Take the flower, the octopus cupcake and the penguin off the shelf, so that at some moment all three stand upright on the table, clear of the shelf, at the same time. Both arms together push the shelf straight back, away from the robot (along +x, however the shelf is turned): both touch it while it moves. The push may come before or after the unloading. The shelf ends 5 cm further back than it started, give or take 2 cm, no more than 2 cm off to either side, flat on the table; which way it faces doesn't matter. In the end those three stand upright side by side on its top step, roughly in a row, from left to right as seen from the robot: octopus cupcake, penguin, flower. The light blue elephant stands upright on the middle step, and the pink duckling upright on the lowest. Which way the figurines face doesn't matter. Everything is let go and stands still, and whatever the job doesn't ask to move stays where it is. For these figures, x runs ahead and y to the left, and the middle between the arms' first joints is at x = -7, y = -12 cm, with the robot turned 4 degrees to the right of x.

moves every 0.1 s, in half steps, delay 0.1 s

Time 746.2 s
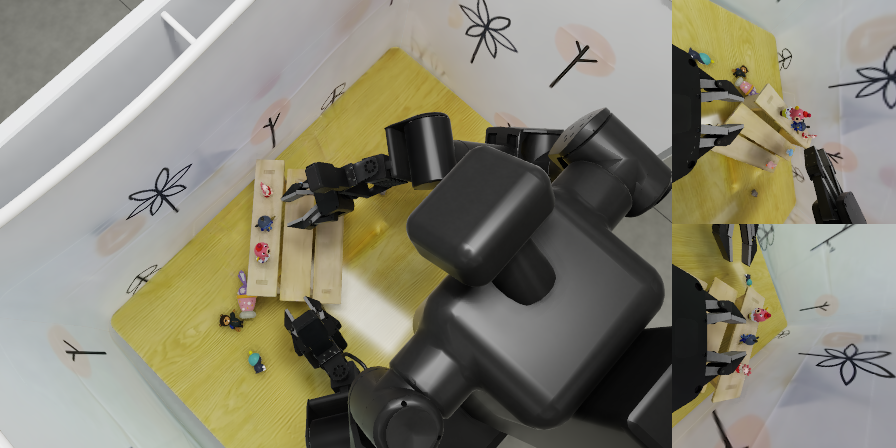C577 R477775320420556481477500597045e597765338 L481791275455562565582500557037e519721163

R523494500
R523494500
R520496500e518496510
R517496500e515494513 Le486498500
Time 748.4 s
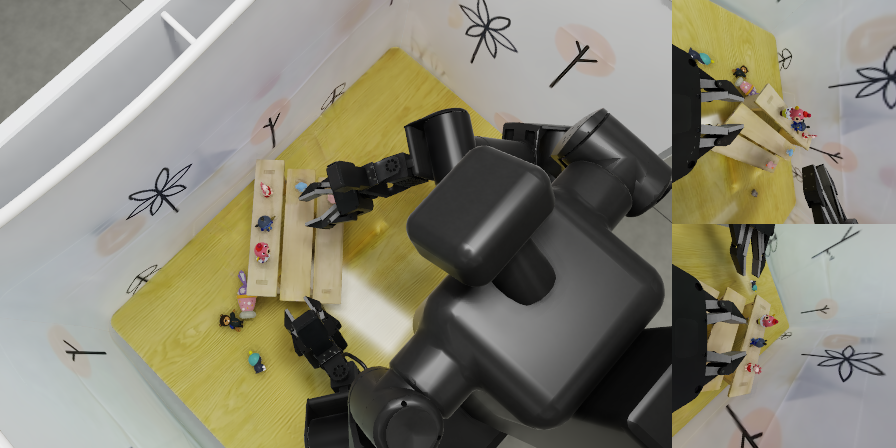C577 R485773319420557481477500597045e604764339 L481791275455562565582500557037e517720162

done
